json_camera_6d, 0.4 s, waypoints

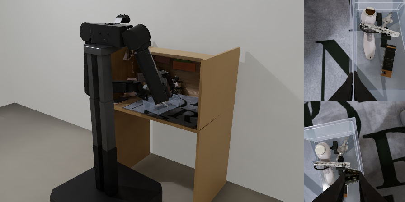R 133 -46 2102, 27 77 58, 58 35 -73, 22. L -36 -13 2139, 43 59 69, 71 24 -66, 1. Base. Camera 795, 0 -94 -34
{"right": {"position": [0.133, -0.046, 2.102], "rotation": [0.766, -0.536, 0.356, 0.584, 0.348, -0.733], "gripper": 0.022}, "left": {"position": [-0.036, -0.013, 2.139], "rotation": [0.552, -0.773, 0.313, 0.715, 0.245, -0.655], "gripper": 0.001}, "base": [0.000, 0.000, 0.000]}

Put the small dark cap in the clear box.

{"right": {"position": [0.068, 0.003, 2.112], "rotation": [0.811, -0.348, 0.470, 0.582, 0.401, -0.708], "gripper": 0.017}, "left": {"position": [-0.036, -0.013, 2.140], "rotation": [0.551, -0.773, 0.314, 0.716, 0.245, -0.654], "gripper": 0.000}, "base": [0.000, 0.000, 0.000]}
